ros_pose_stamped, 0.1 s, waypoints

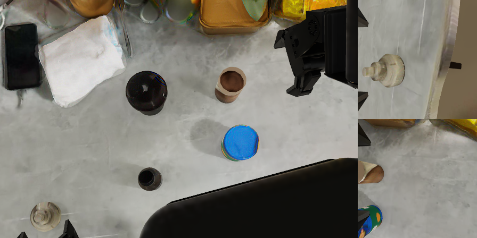R 335 -219 172, 1 11 -99, -100 2 -1, 86. L 139 328 80, 60 1 -80, -3 100 -1, 86. Camera 161 42 899, 17 -4 -98, -24 -97 0
right_pose: {position: {x: 0.3349, y: -0.2189, z: 0.1722}, orientation: {x: -0.699, y: 0.713, z: 0.038, w: 0.043}}
right_gripper: {position: 0.0865}
left_pose: {position: {x: 0.1389, y: 0.3283, z: 0.0796}, orientation: {x: -0.014, y: 0.948, z: -0.002, w: 0.319}}
left_gripper: {position: 0.0863}

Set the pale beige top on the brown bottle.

right_pose: {position: {x: 0.3428, y: -0.2303, z: 0.1752}, orientation: {x: -0.704, y: 0.709, z: 0.021, w: 0.023}}
left_pose: {position: {x: 0.1382, y: 0.3415, z: 0.0663}, orientation: {x: -0.007, y: 0.945, z: 0.000, w: 0.327}}
